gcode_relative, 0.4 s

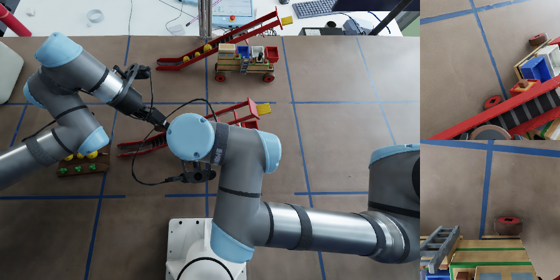R 359 29 141, 26 3 -97, -10 99 0, 64. L 424 142 158, -19 -52 -83, -40 -73 55, 52. Camera 184 -5 699, 32 -2 -95, -3 -100 1

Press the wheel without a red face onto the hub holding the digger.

T1 G91 G1 X0.0 Y0.0 Z0.0 A0.0 B0.0 C0.0 S23.3
T2 G91 G1 X36.1 Y-64.6 Z-35.1 A19.7 B20.0 C12.9 S11.0
